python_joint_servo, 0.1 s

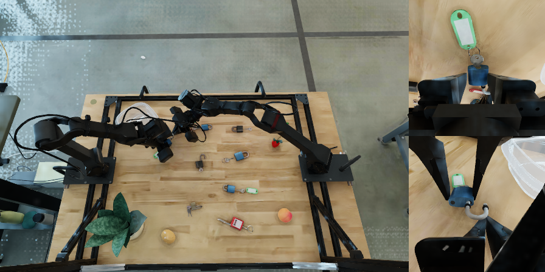R joints -25 154 122 -18 -42 -38, 167 153 27, -39 72 -57, 88 48 0, 0. L joints 27 83 32 -10 -4 -7, 118 178 35, 24 -43 -87, 88 47 1, 30. Camera -312 10 1037, 42 0 -91, -1 -100 -1
right.servo_j([-0.444, 2.683, 2.127, -0.312, -0.737, -0.664])
right.gripper.move(0.000)
left.servo_j([0.476, 1.449, 0.558, -0.173, -0.071, -0.115])
left.gripper.move(0.030)

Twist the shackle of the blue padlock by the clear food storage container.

right.servo_j([-0.436, 2.683, 2.177, -0.358, -0.730, -0.654])
left.servo_j([0.472, 1.450, 0.558, -0.163, -0.073, -0.111])
left.gripper.move(0.019)
